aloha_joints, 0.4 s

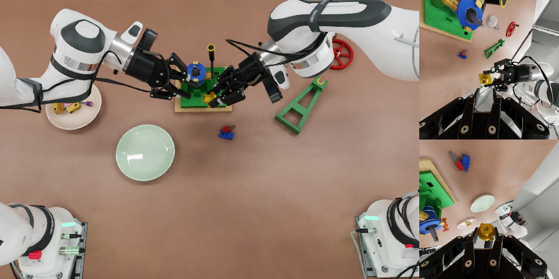R joints 23 13 19 -124 79 126 82, 335 12 235, -34 81 -48, -89 -11 45, 46. L joints -29 0 -4 -135 -79 119 3, 341 71 278, -28 -85 -45, 44 -53 72, 37. Camera -66 13 1039, 33 1 -94, -2 -100 -2
[-0.506, 0.006, -0.076, -2.348, -1.371, 2.072, 0.044, 0.42, 0.403, 0.232, 0.338, -2.164, 1.379, 2.208, 1.426, 0.52]

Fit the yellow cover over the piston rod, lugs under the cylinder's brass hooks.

[-0.509, 0.045, -0.080, -2.307, -1.424, 2.065, 0.021, 0.42, 0.355, 0.135, 0.338, -2.261, 1.501, 2.160, 1.525, 0.06]
